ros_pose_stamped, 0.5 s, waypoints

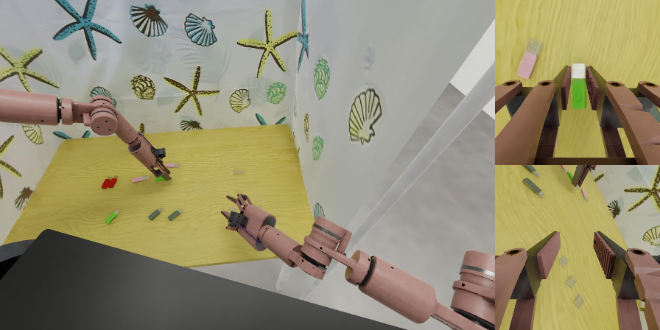R 393 164 107, 53 68 -50, 77 -14 62, 41. L 495 438 43, 13 -21 -97, -83 -55 1, 19. Base. Head 15 50. Camera 59 18 728, 62 16 -77, 25 -97 0
right_pose: {position: {x: 0.3928, y: 0.1637, z: 0.1071}, orientation: {x: -0.569, y: -0.655, z: -0.497, w: 0.029}}
right_gripper: {position: 0.0408}
left_pose: {position: {x: 0.4954, y: 0.4376, z: 0.0426}, orientation: {x: 0.875, y: -0.469, z: 0.108, w: 0.063}}
left_gripper: {position: 0.0185}
base: {forward: 0.0000, left: 0.0000, turn_left: 0.000}
head: {pan: 0.261, tilt: 0.872}

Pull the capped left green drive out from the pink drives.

right_pose: {position: {x: 0.3929, y: 0.1636, z: 0.1070}, orientation: {x: -0.569, y: -0.655, z: -0.497, w: 0.029}}
right_gripper: {position: 0.0420}
left_pose: {position: {x: 0.5005, y: 0.4178, z: 0.0199}, orientation: {x: 0.874, y: -0.469, z: 0.112, w: 0.057}}
left_gripper: {position: 0.0420}
base: {forward: 0.0000, left: 0.0000, turn_left: -0.003}
head: {pan: 0.261, tilt: 0.870}
